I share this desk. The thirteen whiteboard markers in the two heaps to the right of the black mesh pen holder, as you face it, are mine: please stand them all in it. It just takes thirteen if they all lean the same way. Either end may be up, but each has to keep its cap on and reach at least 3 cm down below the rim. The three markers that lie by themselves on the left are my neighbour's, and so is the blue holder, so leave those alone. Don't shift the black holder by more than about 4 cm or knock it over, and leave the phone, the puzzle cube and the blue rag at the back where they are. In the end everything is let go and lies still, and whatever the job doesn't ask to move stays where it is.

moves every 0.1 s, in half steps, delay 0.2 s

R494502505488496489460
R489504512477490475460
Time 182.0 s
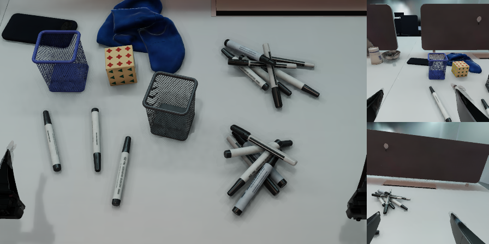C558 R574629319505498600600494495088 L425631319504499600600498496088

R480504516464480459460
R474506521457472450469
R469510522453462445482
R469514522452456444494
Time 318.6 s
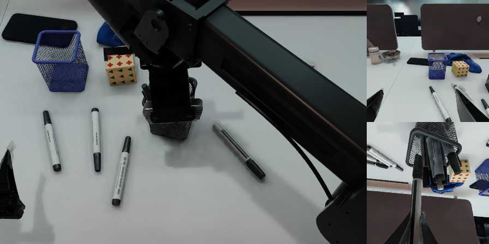C558 R494624358503579561400505497013 L425631319504499600600498496088

R493550503
R494546505
R493546503
R493526503
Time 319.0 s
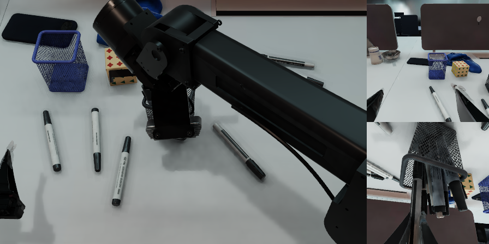C558 R494636359503580560400507497013 L425631319504499600600498496088

R494504502
R496496501
R496498498
R496498498
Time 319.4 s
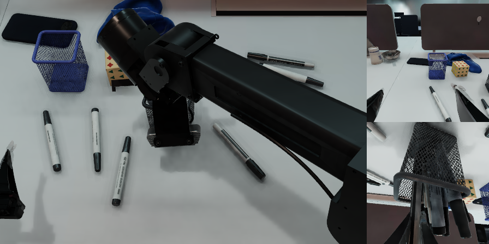C558 R494641359503580560400506497013 L425631319504499600600498496088

R496500498
R496500498
R496498498
R496498498
R496500498
R496500498
R496498498
R496498498
R496500498
R496500498
R496500498
R496498498
R496498498
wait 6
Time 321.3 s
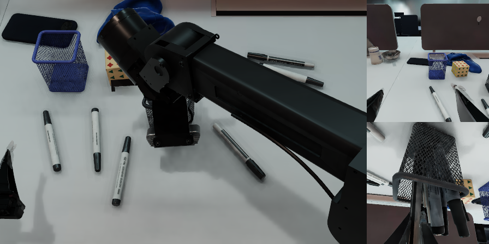C558 R494641359502580560400505497013 L425631319504499600600498496088

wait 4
R500500500500500500514
R500500500500500500509
R500500500500500500506
hold
hold
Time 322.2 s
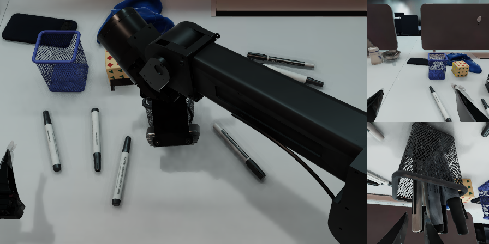C558 R493641359501580560400504496022 L425631319504499600600498496088

hold
R500470497
R501436494
R510428477496510508500
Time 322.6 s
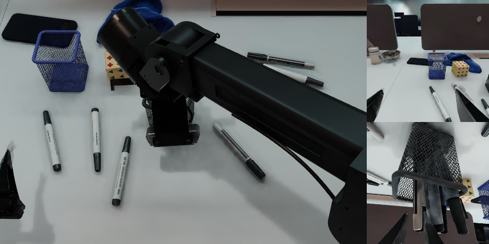C558 R493640359501580560400504496022 L425631319504499600600498496088

R523444458491520515500
R541482472485538533500
R552502494485552548500
R557526513483562555500
